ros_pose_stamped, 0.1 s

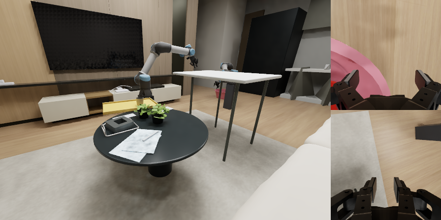R -72 -19 769, 16 45 -88, 16 87 47, 27. L -690 1308 243, -50 -2 -87, -87 -1 50, 85. Camera 1373 -1480 838, -79 51 -34, 55 84 0
right_pose: {position: {x: -0.0723, y: -0.0190, z: 0.7691}, orientation: {x: 0.097, y: 0.965, z: 0.237, w: 0.057}}
right_gripper: {position: 0.0273}
left_pose: {position: {x: -0.6899, y: 1.3081, z: 0.2431}, orientation: {x: 0.690, y: -0.676, z: -0.177, w: 0.189}}
left_gripper: {position: 0.0847}

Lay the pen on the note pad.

right_pose: {position: {x: -0.0631, y: -0.0195, z: 0.7713}, orientation: {x: 0.100, y: 0.965, z: 0.235, w: 0.061}}
right_gripper: {position: 0.0275}
left_pose: {position: {x: -0.6894, y: 1.3067, z: 0.2418}, orientation: {x: 0.690, y: -0.676, z: -0.176, w: 0.190}}
left_gripper: {position: 0.0849}
